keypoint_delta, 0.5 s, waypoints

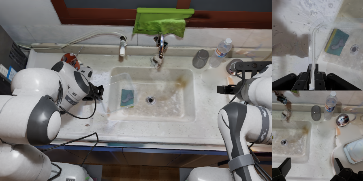R 360 782 347, 2 89 45, 100 -2 -1, 88. L -210 1107 438, 35 94 -1, 88 -33 35, 9. Camera 1171, -1 92 40, 100 1 0

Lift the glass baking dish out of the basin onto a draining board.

L363485474491501530510497529
